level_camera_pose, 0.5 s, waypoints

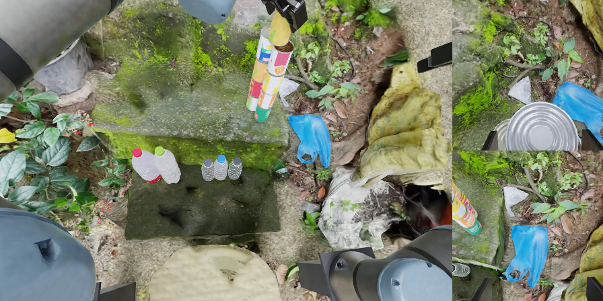R 410 274 318, -6 88 46, 99 0 13, 88. L 154 324 510, 46 82 34, 59 0 -81, 79. Camera 913, 4 90 44, 100 -5 0
R602568329494588546599500513088 L538581377546582534559500419079

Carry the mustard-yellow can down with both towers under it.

L539580378545582534560500420040
